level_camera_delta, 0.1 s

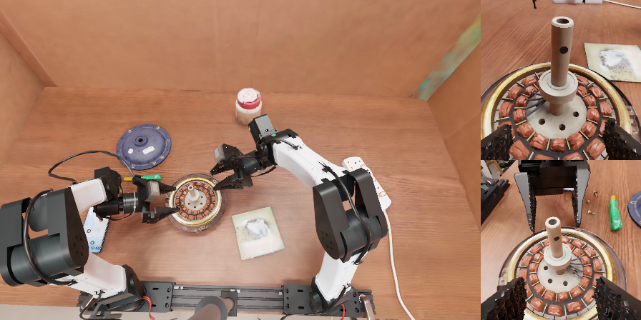R -58 669 306, -87 44 -22, -22 5 97, 45. L -183 728 268, 91 34 24, 27 -5 -96, 61. Camera 825, 1 88 48, 100 -1 0

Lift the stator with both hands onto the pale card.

R494493503505496504499 L503492503503501497501
